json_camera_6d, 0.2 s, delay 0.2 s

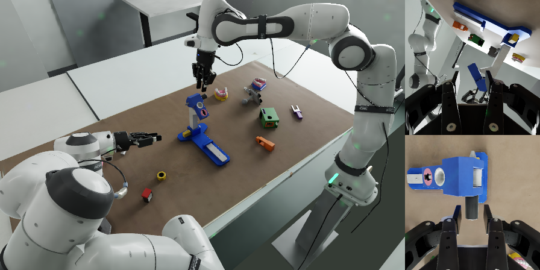R -4 -205 1074, -13 82 56, -60 -51 61, 34. L -180 7 978, 87 -13 47, -49 -22 85, 45. Camera 868, 0 -71 -70
{"right": {"position": [-0.004, -0.205, 1.074], "rotation": [-0.788, 0.263, -0.557, -0.603, -0.515, 0.609], "gripper": 0.034}, "left": {"position": [-0.180, 0.007, 0.978], "rotation": [0.009, 0.968, 0.252, -0.486, -0.217, 0.847], "gripper": 0.045}}

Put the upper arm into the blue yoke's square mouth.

{"right": {"position": [-0.005, -0.205, 1.074], "rotation": [-0.787, 0.262, -0.558, -0.603, -0.516, 0.609], "gripper": 0.034}, "left": {"position": [-0.239, 0.040, 0.954], "rotation": [-0.230, 0.910, 0.344, -0.377, -0.409, 0.831], "gripper": 0.044}}
